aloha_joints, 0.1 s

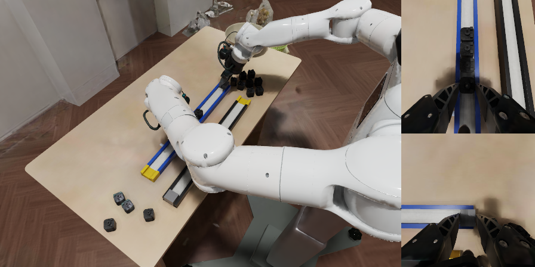R joints -17 -44 -4 -68 110 44 -26, 571 -283 40, 37 3 -93, 7 -100 0, 33. L joints 18 -74 0 -46 -22 26 -61, 540 49 45, 2 -31 -95, -100 -7 0, 31. Camera 117 498 799, 37 -50 -78, -80 -60 0
[0.309, -1.290, 0.008, -0.799, -0.378, 0.452, -1.056, 0.36, -0.296, -0.771, -0.076, -1.184, 1.917, 0.766, -0.453, 0.39]

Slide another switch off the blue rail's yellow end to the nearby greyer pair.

[0.308, -1.225, 0.009, -0.841, -0.375, 0.432, -1.065, 0.00, -0.296, -0.771, -0.076, -1.184, 1.917, 0.766, -0.453, 0.22]
